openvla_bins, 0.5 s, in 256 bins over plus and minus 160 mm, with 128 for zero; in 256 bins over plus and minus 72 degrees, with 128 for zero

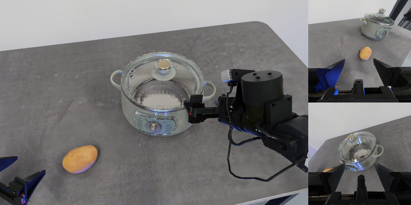R 115 2 565, -44 -19 88, 89 -1 45, 88. L -284 144 526, 43 -20 88, 89 25 -38, 88. Camera 612, 0 -64 -76

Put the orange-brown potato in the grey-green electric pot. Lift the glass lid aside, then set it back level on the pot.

89 71 137 119 141 94 255 153 118 153 111 137 182 255
